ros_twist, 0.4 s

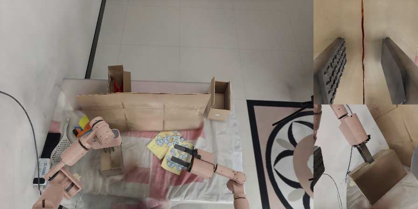R 412 -42 253, 31 95 11, 84 -22 -49, 82. L 456 300 153, 0 1 -100, 19 -98 0, 31. Camera 26 38 1398, 49 1 -87, 3 -100 0

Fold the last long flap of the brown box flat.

right_twist: {linear: {x: 0.000, y: 0.000, z: 0.000}, angular: {x: 0.00, y: 0.00, z: 0.00}}
right_gripper: {position: 0.082}
left_twist: {linear: {x: 0.001, y: 0.000, z: -0.003}, angular: {x: -0.01, y: 0.00, z: -0.01}}
left_gripper: {position: 0.032}
